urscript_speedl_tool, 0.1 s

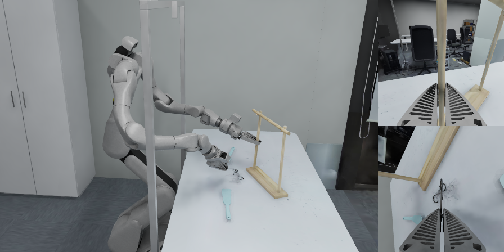R 203 873 1707, 46 71 53, -36 70 -62, 5. L 399 761 1816, 86 34 -37, -39 -1 -92, 16. Base. Camera 955, 0 34 94, 100 0 0

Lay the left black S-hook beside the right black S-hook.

speedl(in_tool([-0.064, 0.134, 0.086, -0.05, -0.33, 0.35]), a=5) # right
rq_move(255) # right
speedl(in_tool([0.000, 0.000, 0.000, 0.00, 0.00, 0.00]), a=5) # left
rq_move(255) # left
set_base([0.000, 0.000, 0.00])
